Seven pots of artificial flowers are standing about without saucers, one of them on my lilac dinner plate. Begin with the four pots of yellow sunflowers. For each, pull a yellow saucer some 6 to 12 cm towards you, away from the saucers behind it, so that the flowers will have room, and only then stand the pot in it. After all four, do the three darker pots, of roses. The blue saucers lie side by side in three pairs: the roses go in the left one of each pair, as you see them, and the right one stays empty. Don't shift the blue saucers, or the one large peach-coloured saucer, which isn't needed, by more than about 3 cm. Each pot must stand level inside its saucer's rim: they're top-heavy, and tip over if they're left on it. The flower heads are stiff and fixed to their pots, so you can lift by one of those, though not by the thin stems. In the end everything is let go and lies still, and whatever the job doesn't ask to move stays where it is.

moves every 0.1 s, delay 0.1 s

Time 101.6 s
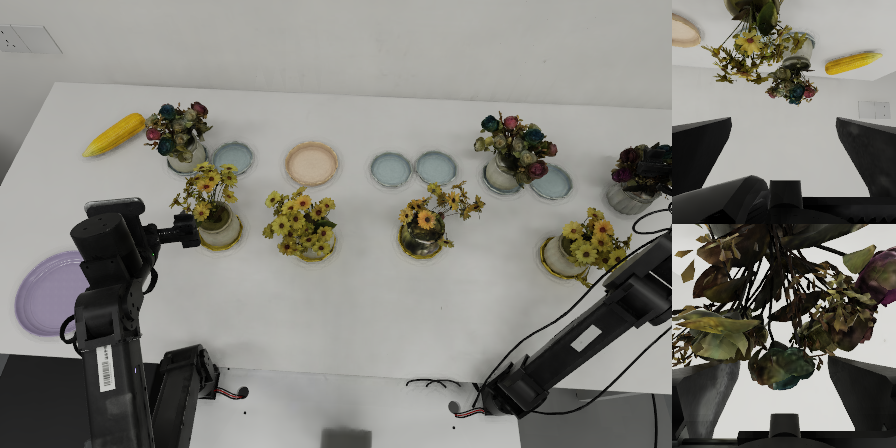C562 R683681392514541590401499516069 L422655336488553584401499487087

R501501501500502501460
R500501500500502501460
R500501500500501500460
R499501500499500500460
R499501500499500500460
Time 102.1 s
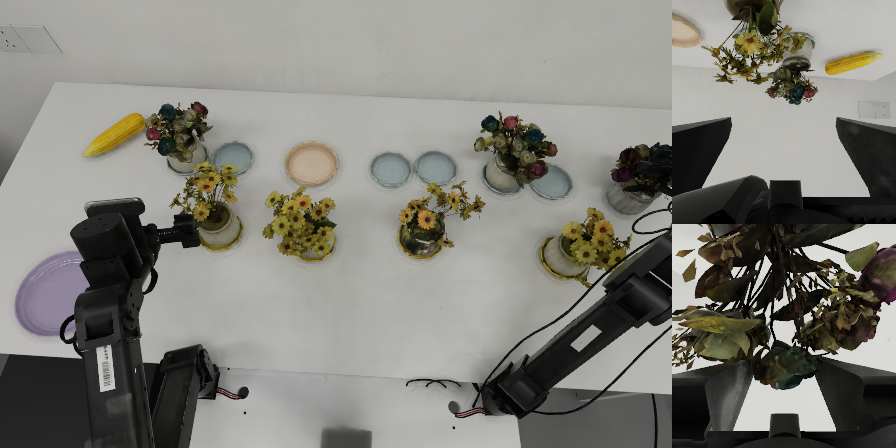C562 R683681392516541590402499518047 L422655336488553584401499487087

R499501500499500501460
hold
hold
hold
hold
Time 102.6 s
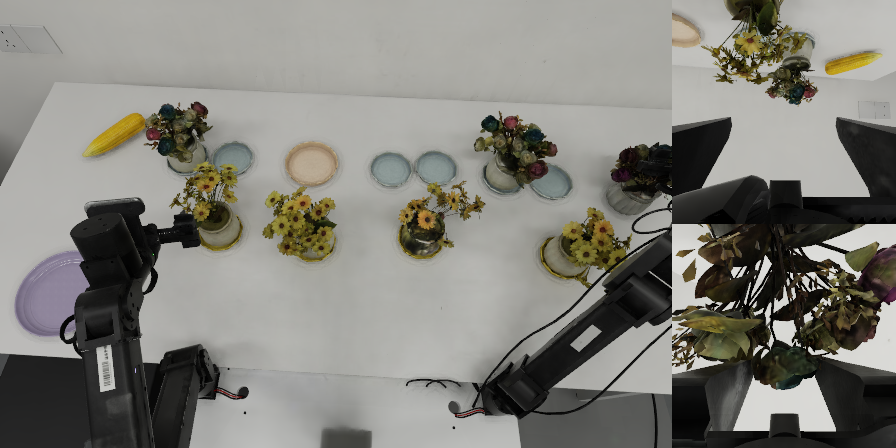C562 R683681392516542590402499518047 L422655336488553584401499487087

R500489500
R500478500
R495463499
R491451499503499498490
R475445495503499497490
